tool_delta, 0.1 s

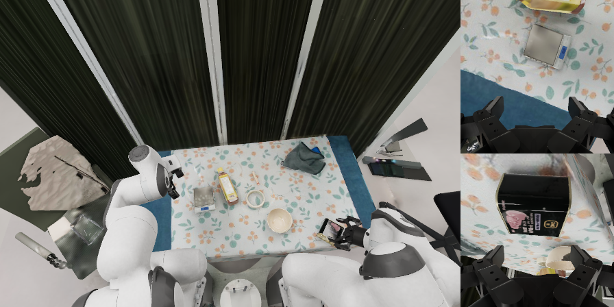R 432 1134 312, -56 70 45, -56 9 -83, 85. L -266 1007 461, 11 99 9, 47 3 -88, 85. Camera 1233, -2 85 53, 100 2 0

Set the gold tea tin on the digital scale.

R500500500 L500500500500500500500
